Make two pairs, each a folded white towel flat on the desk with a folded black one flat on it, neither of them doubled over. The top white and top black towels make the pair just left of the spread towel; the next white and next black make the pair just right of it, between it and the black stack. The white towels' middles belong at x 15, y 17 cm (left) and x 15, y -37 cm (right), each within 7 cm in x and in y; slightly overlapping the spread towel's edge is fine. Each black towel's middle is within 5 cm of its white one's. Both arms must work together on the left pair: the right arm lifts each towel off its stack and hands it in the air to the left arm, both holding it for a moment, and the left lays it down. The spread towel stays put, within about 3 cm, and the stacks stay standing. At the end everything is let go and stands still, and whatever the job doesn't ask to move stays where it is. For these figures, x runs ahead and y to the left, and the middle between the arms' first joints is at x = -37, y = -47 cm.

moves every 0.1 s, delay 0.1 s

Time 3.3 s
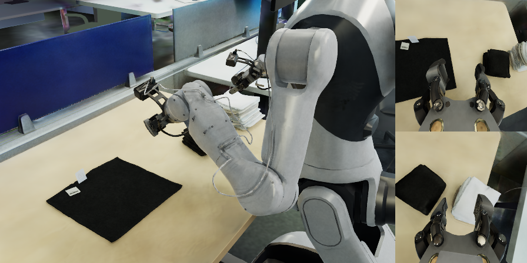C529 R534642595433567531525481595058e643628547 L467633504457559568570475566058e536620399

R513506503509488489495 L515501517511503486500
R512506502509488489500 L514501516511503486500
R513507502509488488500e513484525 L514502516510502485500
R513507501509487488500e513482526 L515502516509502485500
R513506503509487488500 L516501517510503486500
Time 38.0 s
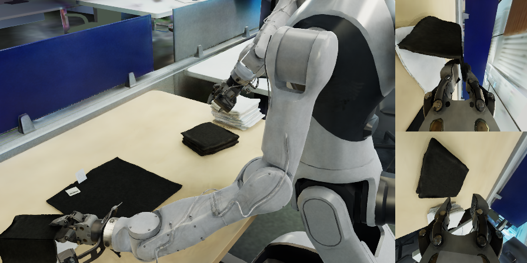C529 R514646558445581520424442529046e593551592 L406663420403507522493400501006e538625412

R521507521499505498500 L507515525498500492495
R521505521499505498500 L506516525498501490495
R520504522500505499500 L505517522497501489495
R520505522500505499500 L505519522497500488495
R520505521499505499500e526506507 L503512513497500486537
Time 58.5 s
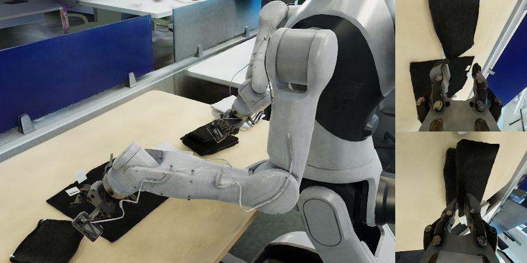C529 R519665546458581541442441556013e570567576 L420665432431571516431430516050e542625409

R486463503500490501490
R494486502
hold
hold
hold
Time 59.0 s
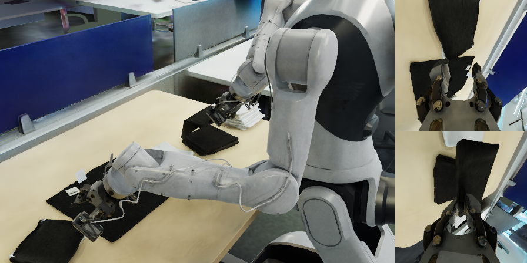C529 R514653547452580536436440548013e575557581 L420665432431571516431430516050e542625409

hold
hold
hold
hold
hold
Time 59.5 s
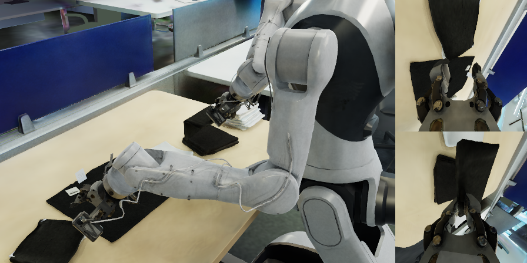C529 R515653547452580535436441548013e575557581 L420665432431571516431430516050e542625409

hold
hold
hold
hold
R486500496
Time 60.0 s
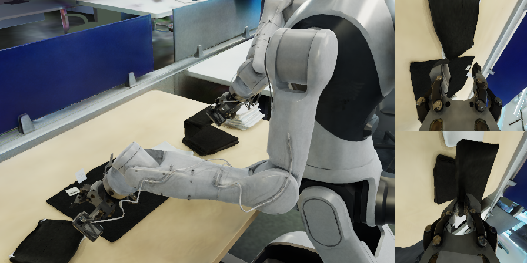C529 R514653547452580535436441548013e574557580 L420665432431571516431430516050e542625409

R471500492500499500490
R462499490
R477500494
R477500494500499501490
R471501492
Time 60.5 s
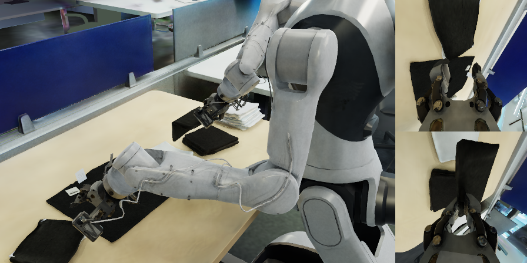C529 R503652543452580535435441547013e569559576 L420665432431571516431430516050e542625409

R463500491500499501490
R477500494
R477500494499499500490
R470501492
R462499491
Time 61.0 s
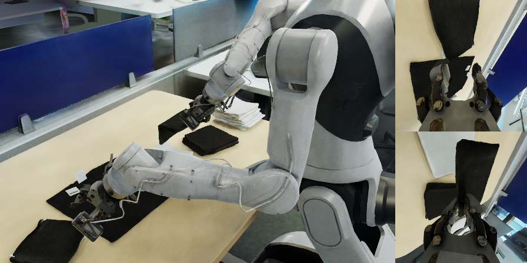C529 R489653540451581533433441546013e564561569 L420665432431571516431430516050e542625409

R478500494
R478500494500499500490
R470501493
R465500491500499501490
R465501491e490517476
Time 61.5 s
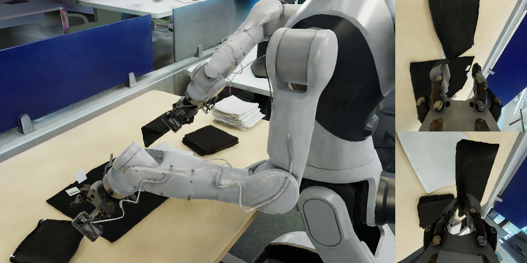C529 R475653536451581532432441545013e559565560 L420665432431571516431430516050e542625409

R465501491500499500490e490519473
R478501493
R488506495
R490512496
R497518494
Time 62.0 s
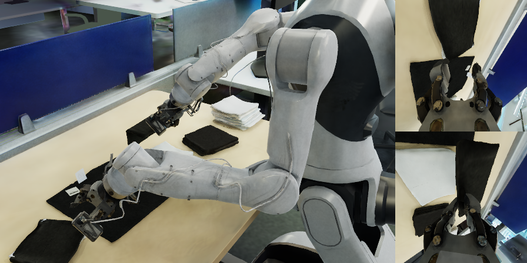C529 R463654533450581531432441544013e556571551 L420665432431571516431430516050e542625409

R505521493
R513520490
R517516488e505516505
R521513486e506515508
R523514485
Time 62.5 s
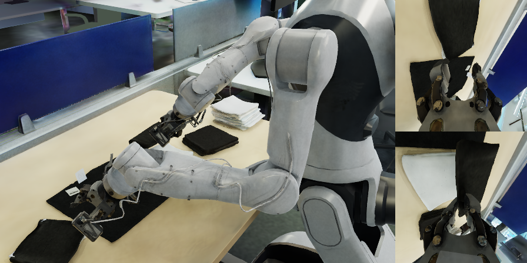C529 R467662528450580532432441543013e556577549 L420665432431571516431430516050e542625409

R521515484
R520518486
R519521490
R518523491e506519499
R515524492e507522498
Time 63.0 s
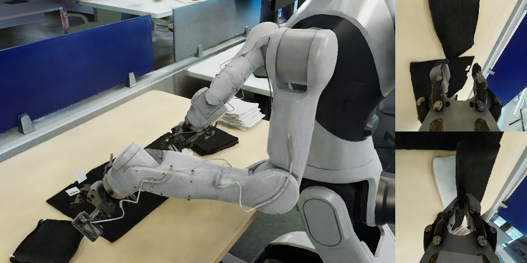C529 R476670521450581531432441544013e558582549 L420665432431571516431430516050e542625409

R513525492
R509522495
R506519496
R505511497500500500535
R504503497500500500535
